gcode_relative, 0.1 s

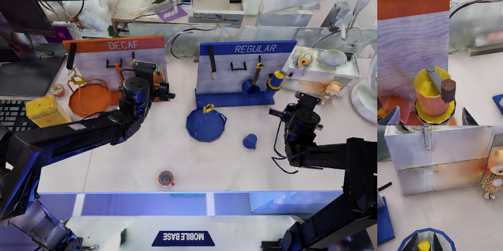R 432 -386 83, 88 -36 -32, -38 -92 1, 10. L 474 100 157, 93 -14 -33, -15 -99 -1, 55. Camera 0 -5 716, 48 -2 -88, 1 -100 2

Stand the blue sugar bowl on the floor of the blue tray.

T1 G91 G1 X-6.5 Y14.9 Z6.7 A-0.1 B0.2 C1.8 S0.0
T2 G91 G1 X0.0 Y0.0 Z0.0 A0.0 B0.0 C0.0 S55.6
